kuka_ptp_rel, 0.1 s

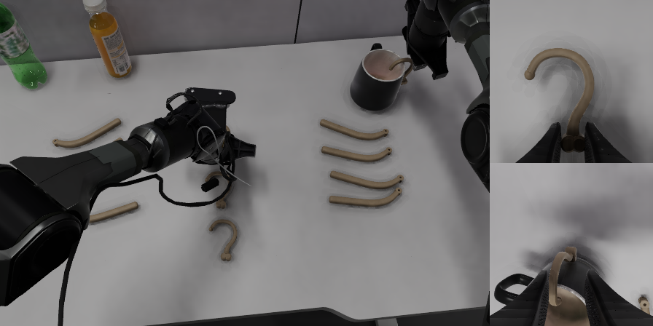R joints -1 135 -123 -13 68 83, 533 -373 124, 26 -20 -95, -96 -16 -23, 26. L joints -42 129 -91 18 36 -42, 410 1 34, 38 -11 -92, -20 -98 4, 17. Camera 6 -18 714, 49 -4 -87, -7 -100 0

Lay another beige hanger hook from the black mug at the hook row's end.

R: PTP_REL {A1 0.01, A2 -0.22, A3 0.43, A4 -0.07, A5 -0.49, A6 -0.18}
R: GRIP(25.8)
L: PTP_REL {A1 -0.01, A2 0.19, A3 0.23, A4 0.25, A5 -0.39, A6 -0.12}
L: GRIP(0.0)
